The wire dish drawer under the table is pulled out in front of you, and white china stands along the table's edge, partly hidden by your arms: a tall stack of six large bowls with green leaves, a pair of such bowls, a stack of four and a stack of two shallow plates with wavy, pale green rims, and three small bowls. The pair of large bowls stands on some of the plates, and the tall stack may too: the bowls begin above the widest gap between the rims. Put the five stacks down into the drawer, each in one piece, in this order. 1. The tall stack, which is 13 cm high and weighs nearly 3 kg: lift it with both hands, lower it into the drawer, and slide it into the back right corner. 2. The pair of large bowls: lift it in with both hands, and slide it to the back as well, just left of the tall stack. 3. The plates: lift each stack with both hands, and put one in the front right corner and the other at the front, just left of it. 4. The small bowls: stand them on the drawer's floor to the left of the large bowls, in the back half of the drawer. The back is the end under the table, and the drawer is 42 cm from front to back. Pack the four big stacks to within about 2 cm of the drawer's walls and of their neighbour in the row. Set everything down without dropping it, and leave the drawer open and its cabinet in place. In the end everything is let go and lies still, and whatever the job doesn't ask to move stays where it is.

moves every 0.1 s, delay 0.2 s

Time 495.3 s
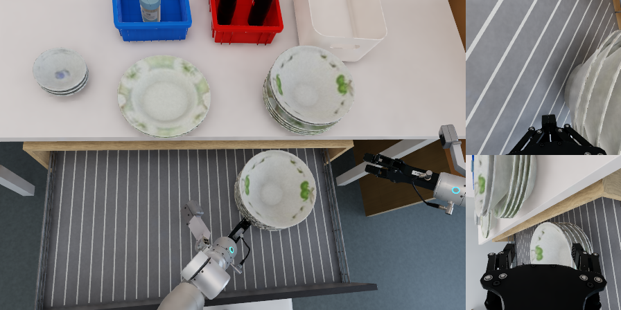C568 R606670311424550542447415505071e673597216 L548728283546574550550432554000e475633200

L510496516502500499505
L514496520501500499505
L517496523501499499505
L520495527502499499505
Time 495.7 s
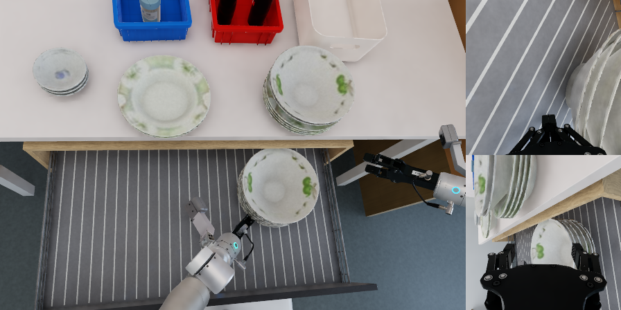C568 R606670311424550542447415505071e673597216 L551729286546574549550433554000e477634203

L520495528502499500505
L520495528501499500505
L520495528501499500505
L518496527502500499505
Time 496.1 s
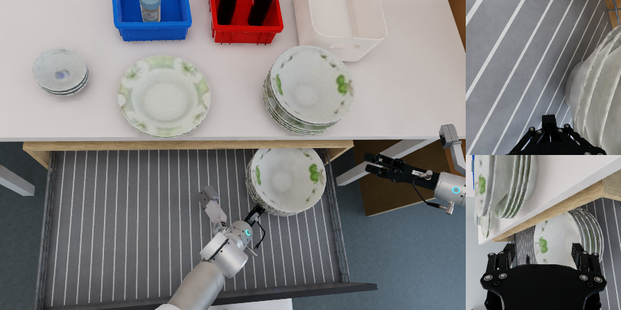C568 R606670311424550542447416505071e673597216 L558728293546574549550433554000e484636209

L516496525502500499505
L512496518501500500505
L510495514501499500505
L508496512501499499505
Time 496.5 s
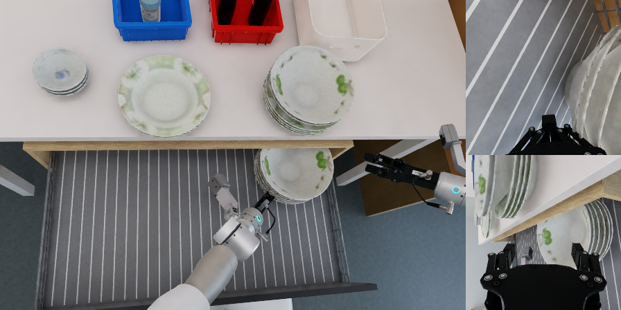C568 R606670311424550542447416505071e673597216 L565728301546574550550432554000e490636216

L507496511501500499505e500499514
L505496510501500499505e497499514
L503496510502500500505
L501496508502499500505
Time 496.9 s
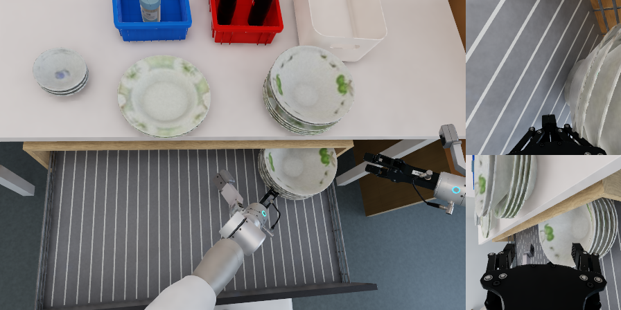C568 R606670311424550542447416505071e673597216 L568728303546574549550432555000e492636220

L501496506501499500505
L499496504501500500505
L497496501501500500505
L494494499501499499505
